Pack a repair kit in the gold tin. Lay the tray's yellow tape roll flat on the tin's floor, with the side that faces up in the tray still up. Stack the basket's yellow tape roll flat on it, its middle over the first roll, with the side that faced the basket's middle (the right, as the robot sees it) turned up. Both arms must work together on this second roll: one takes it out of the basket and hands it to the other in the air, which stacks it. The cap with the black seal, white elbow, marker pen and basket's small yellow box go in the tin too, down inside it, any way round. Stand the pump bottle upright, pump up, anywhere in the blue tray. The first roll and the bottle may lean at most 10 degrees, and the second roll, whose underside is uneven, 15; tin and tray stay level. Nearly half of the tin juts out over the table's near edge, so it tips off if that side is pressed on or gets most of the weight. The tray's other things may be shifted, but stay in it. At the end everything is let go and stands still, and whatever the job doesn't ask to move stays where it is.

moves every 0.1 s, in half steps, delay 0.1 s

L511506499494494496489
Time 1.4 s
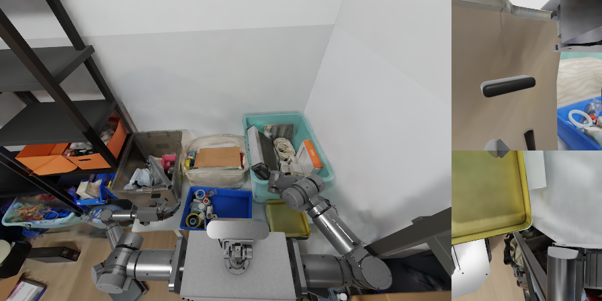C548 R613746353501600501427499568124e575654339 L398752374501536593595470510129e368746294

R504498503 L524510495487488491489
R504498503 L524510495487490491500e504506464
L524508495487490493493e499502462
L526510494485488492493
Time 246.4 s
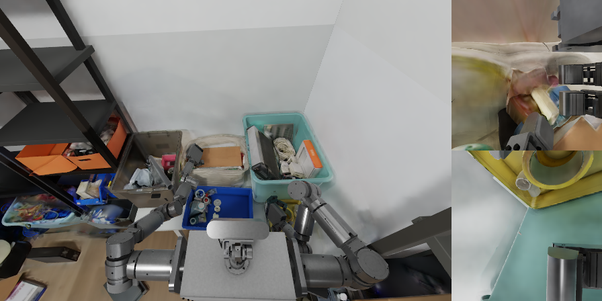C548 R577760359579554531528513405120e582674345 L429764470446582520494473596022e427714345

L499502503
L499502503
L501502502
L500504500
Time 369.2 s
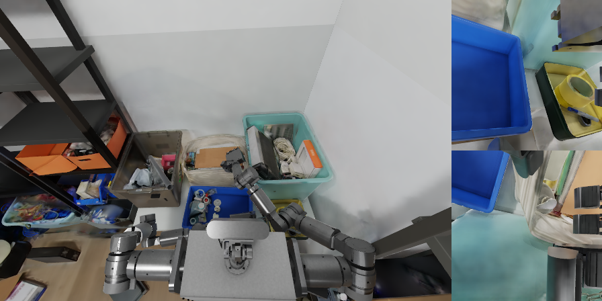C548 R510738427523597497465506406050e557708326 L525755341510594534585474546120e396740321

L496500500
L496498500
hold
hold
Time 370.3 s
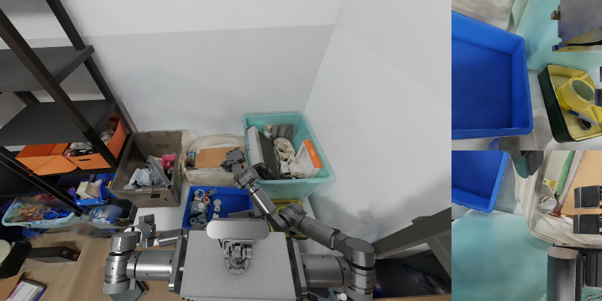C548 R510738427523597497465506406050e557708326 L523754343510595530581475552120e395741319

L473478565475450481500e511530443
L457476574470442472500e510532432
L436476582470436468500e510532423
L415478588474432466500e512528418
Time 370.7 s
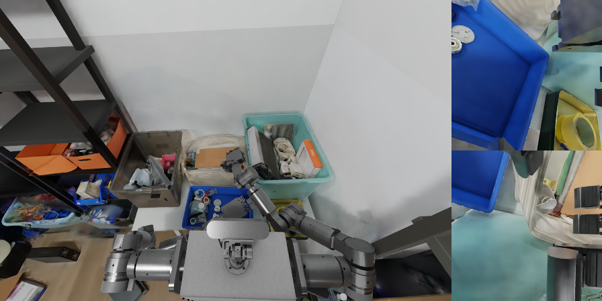C548 R510738427523597497465506406050e557708326 L516749357519597515550477583120e397747307

L396482582475430463500e513522415
L381482571482432464500e512516418
L376484556488436463500e511512420
L380486543495444469500e509506428
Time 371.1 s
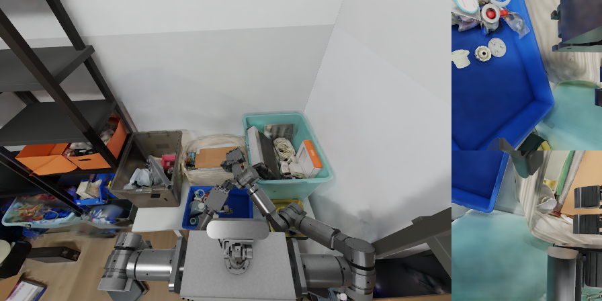C548 R510738427523597497465506406050e557708326 L494744373539591514498486599120e400751290

L393488527499454476500e508502440
L418490515500466482500e505500457
L450496507502480490500e503500476
L480498501501492497500e502500490
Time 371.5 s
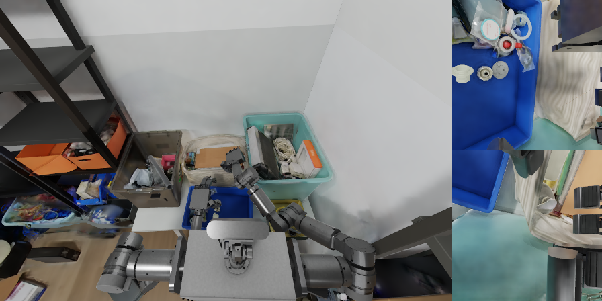C548 R510738427523597497465506406050e557708326 L475742378548584526468490594120e401752279

L496500500
hold
hold
hold
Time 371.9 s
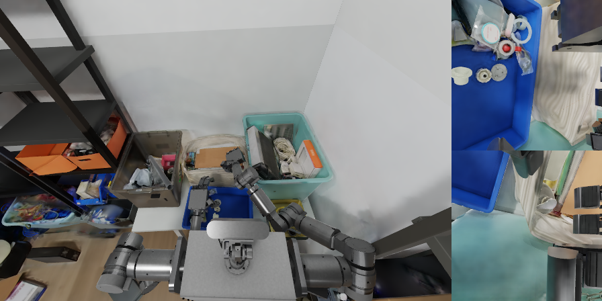C548 R510738427523597497465506406050e557708326 L472741379548583528465490593120e402752278

L505498511500500496500
L511496521497500490500
L513494525497500490500
L513494525497500490500
L511494521497498490500
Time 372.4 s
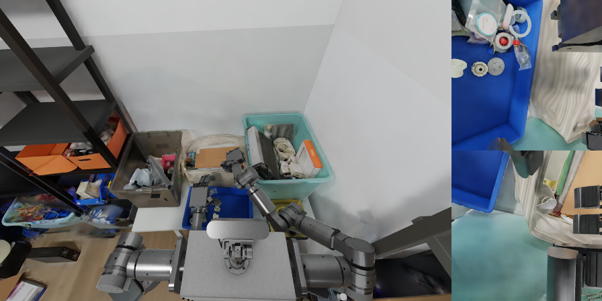C548 R510738427523597497465506406050e557708326 L474741382552581526464493593120e404752280

L511494521497498490500
L512494523497500490500
L511494526497500490500
L513494525497500490500
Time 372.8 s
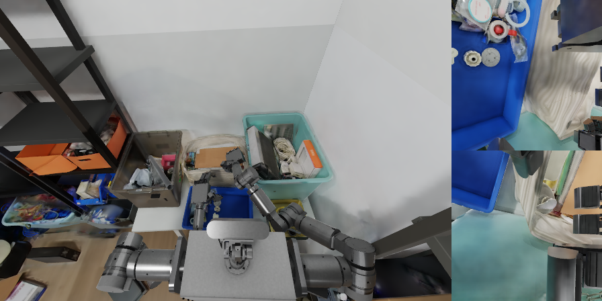C548 R510738427523597497465506406050e557708326 L477740387559577525463498593120e409752283

L513494525497500490500
L513494525497500490500
L513494525496500488500
L507496514497500495500
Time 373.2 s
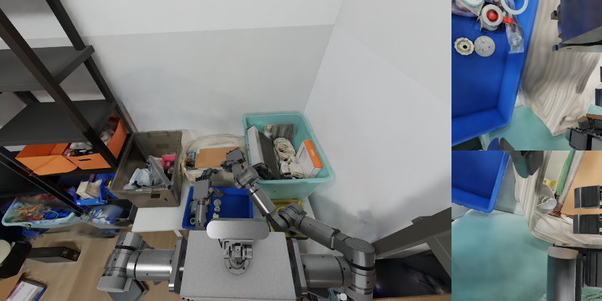C548 R510738427523597497465506406050e557708326 L480739393565573523463503593120e412752287

L508496516498500496500
L514498522498500492500
L514498524497498490500
L514498524497498490500
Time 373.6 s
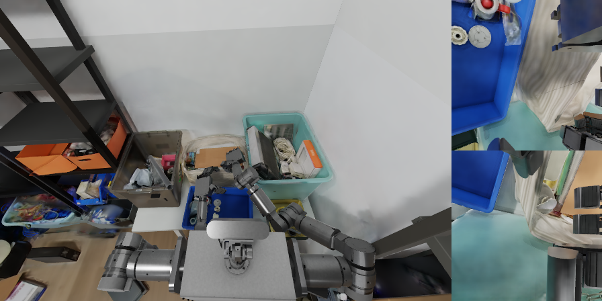C548 R510738427523597497465506406050e557708326 L482738397568570522463507593120e416751290

L514498524498500492500
L513498525498500492500
L511498521498500492500
L514504518
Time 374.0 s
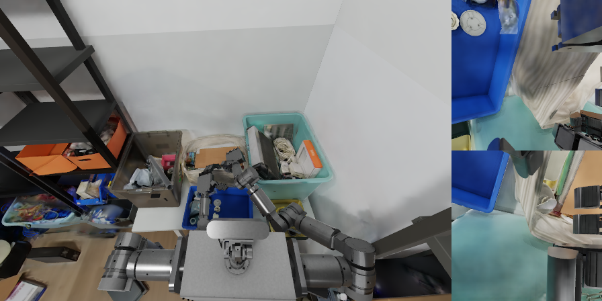C548 R510738427523597497465506406050e557708326 L485738402572566521463511592120e419750293

L516508519498500496500
L517510520497500495500
L517510520499500494500
L517510520500500496500
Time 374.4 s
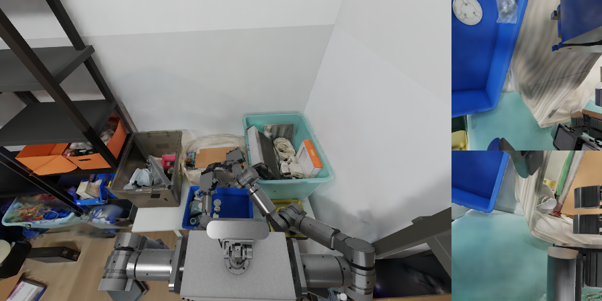C548 R510738427523597497465506406050e557708326 L488740405575563520464514592120e421749297

L513506516498500496500
L508514507
L507524501
L505528502
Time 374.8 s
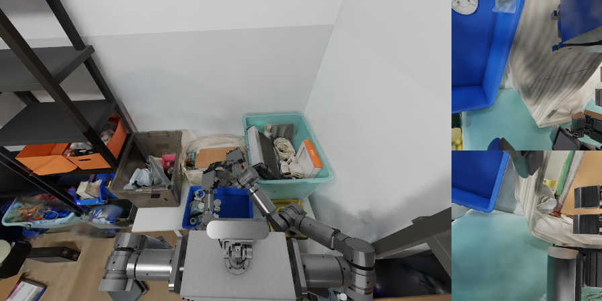C548 R510738427523597497465506406050e557708326 L491742408577561520464515592120e423748300

L505528502
L506526499
L505524493
L507522487
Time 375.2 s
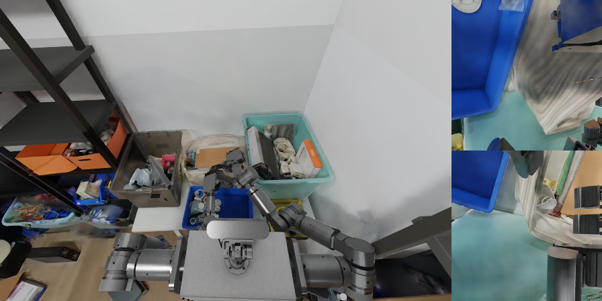C548 R510738427523597497465506406050e557708326 L492748408577560520464516592120e422748300

L506522486
L504516489
L504510482
L505504475
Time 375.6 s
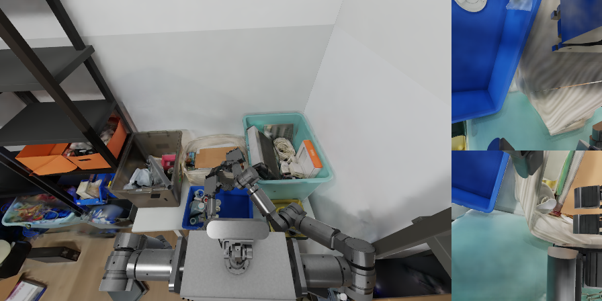C548 R510738427523597497465506406050e557708326 L493751405577560520464515592122e422748300

L504502473
L503502483
L502502486
L502502481
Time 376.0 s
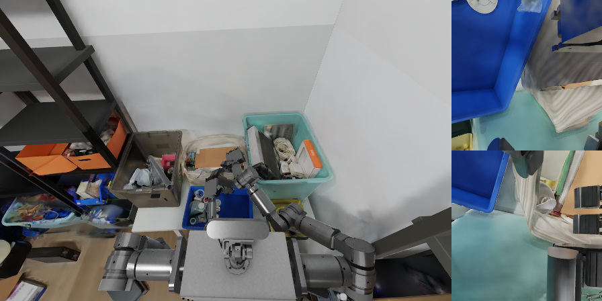C548 R510738427523597497465506406050e557708326 L494751401577560520464515592124e422749297

L503502480
L502502486
L503502487
L504502487
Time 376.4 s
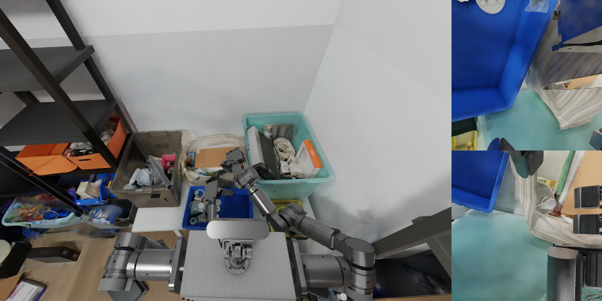C548 R510738427523597497465506406051e557708326 L495751398578560520464515592125e421749294

L504504487
L502502490
L503502492
L504504491
